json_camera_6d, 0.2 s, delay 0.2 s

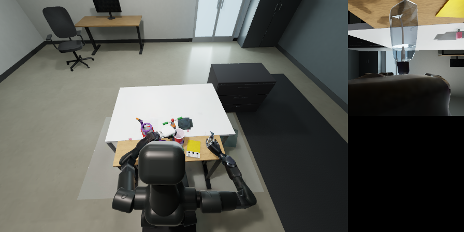R 312 197 1129, 9 -51 85, -100 -8 6, 57, tips -55 85 167, -60 158 180, -50 91 113, -69 94 108, -86 95 101. L 4 161 1099, 28 48 83, 83 -56 5, 5, tips -4 123 149, -3 155 158, 16 107 102, 27 112 103, 43 113 105. Camera 1141, 0 -63 -78
{"right": {"position": [0.312, 0.197, 1.129], "rotation": [-0.033, 0.855, 0.517, -0.995, -0.075, 0.061], "gripper": 0.057, "thumb": [-0.055, 0.085, 0.167], "index": [-0.060, 0.158, 0.180], "middle": [-0.050, 0.091, 0.113], "ring": [-0.069, 0.094, 0.108], "little": [-0.086, 0.095, 0.101]}, "left": {"position": [0.004, 0.161, 1.099], "rotation": [-0.490, -0.677, 0.549, 0.826, -0.561, 0.046], "gripper": 0.005, "thumb": [-0.004, 0.123, 0.149], "index": [-0.003, 0.155, 0.158], "middle": [0.016, 0.107, 0.102], "ring": [0.027, 0.112, 0.103], "little": [0.043, 0.113, 0.105]}}

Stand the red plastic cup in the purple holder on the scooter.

{"right": {"position": [0.311, 0.197, 1.129], "rotation": [-0.033, 0.855, 0.517, -0.995, -0.076, 0.063], "gripper": 0.062, "thumb": [-0.055, 0.086, 0.167], "index": [-0.060, 0.157, 0.180], "middle": [-0.050, 0.091, 0.113], "ring": [-0.069, 0.094, 0.108], "little": [-0.086, 0.095, 0.101]}, "left": {"position": [0.003, 0.182, 1.122], "rotation": [-0.491, -0.671, 0.555, 0.826, -0.561, 0.053], "gripper": 0.042, "thumb": [-0.004, 0.121, 0.150], "index": [-0.004, 0.164, 0.160], "middle": [0.016, 0.107, 0.102], "ring": [0.027, 0.112, 0.103], "little": [0.043, 0.113, 0.105]}}
